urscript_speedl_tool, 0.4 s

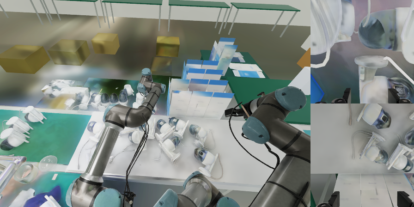R 418 555 456, 1 87 49, -100 -1 6, 87. L -13 957 1061, 14 96 23, -87 1 49, 59. Camera 1098, 2 72 69, 100 -3 0

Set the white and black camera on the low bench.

speedl(in_tool([0.000, 0.000, 0.000, 0.00, 0.00, 0.00]), a=5) # right
rq_move(0) # right
speedl(in_tool([0.007, -0.011, -0.101, 0.00, 0.00, 0.00]), a=5) # left
rq_move(0) # left
